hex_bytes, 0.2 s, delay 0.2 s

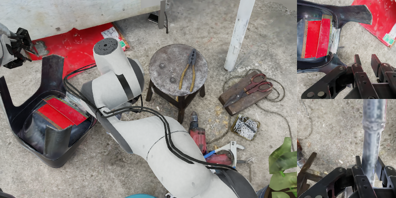R -89 966 433, 8 100 -4, -91 9 39, 27. L -406 798 530, 12 95 29, 36 -31 88, 24. Camera 1226, 0 91 42, 100 0 0

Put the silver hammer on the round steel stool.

7287A17A47EE7F07CCFF3800800800800800800B99
